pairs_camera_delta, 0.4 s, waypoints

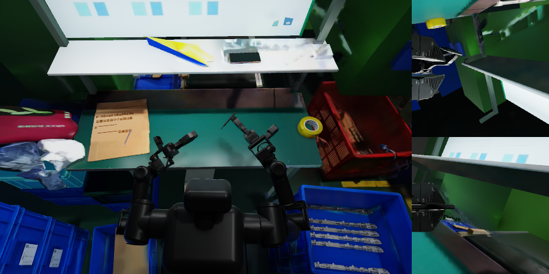R 148 -98 1183, -57 -69 44, 31 32 90, 8. L -59 -13 1145, 83 -56 -2, -14 -18 -97, 24. Camera 1182, 0 -51 -86

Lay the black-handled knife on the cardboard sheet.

R: position x=-134 y=+49 z=-42 rotation rx=+4.5 ry=-14.0 rz=-16.8 grip=-8 | L: position x=+0 y=+0 z=+0 rotation rx=+0.0 ry=-0.1 rz=+0.0 grip=+1
